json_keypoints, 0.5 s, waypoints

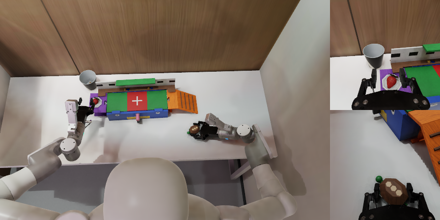R 462 -205 21, 30 81 -51, 93 -36 -1, 53. L 548 303 188, 96 -6 -26, -7 -100 0, 43. Camera 1 -25 1228, 43 -2 -90, -3 -100 1
{"right": {"points": [425.4, -301.6, 81.7, 427.6, -191.6, 21.6, 495.5, -217.6, 20.5]}, "left": {"points": [432.4, 310.3, 218.7, 546.1, 271.0, 188.1, 550.2, 334.2, 187.9]}}

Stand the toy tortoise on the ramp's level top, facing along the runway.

{"right": {"points": [475.5, -229.2, 169.3, 512.1, -127.7, 109.4, 559.0, -161.4, 108.8]}, "left": {"points": [432.3, 310.5, 218.7, 546.0, 270.8, 188.0, 550.2, 334.8, 188.0]}}
